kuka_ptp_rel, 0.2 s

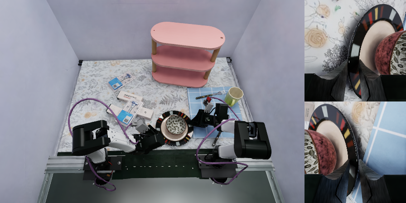R joints -5 79 16 10 -47 11, 227 -195 24, 47 69 -55, 22 -70 -68, 16. L joints -78 91 29 8 -45 -97, 163 4 23, 78 -26 -57, 25 -71 66, 18. Camera -184 27 957, 51 1 -86, -1 -100 -2

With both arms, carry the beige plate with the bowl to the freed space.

R: PTP_REL {A1 0.00, A2 0.93, A3 -0.04, A4 0.89, A5 -0.05, A6 -0.05}
R: GRIP(0.5)
L: PTP_REL {A1 0.07, A2 0.52, A3 -0.17, A4 0.73, A5 0.01, A6 0.07}
L: GRIP(5.0)
